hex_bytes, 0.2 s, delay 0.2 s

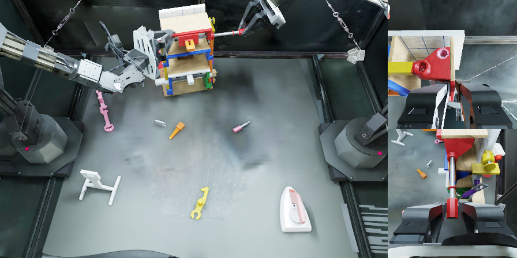R 140 565 703, -69 71 -16, -21 1 98, 16. L -67 530 642, 55 -2 84, -1 -100 -2, 5. Camera 810, -1 84 54, 100 1 0

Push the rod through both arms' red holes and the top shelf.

7FB801802800800800FFF800800800800800800FFF
